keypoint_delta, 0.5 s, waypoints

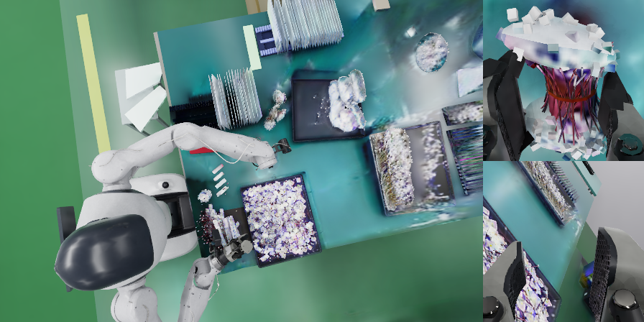R 27 1160 -200, 80 -12 59, 27 -81 -53, 39. L 131 1309 164, 16 98 7, 41 -1 -91, 39. Camera 1373, 0 99 12, 100 0 0

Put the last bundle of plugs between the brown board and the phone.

R500500500499504502501497498 L320499462468501485527500481
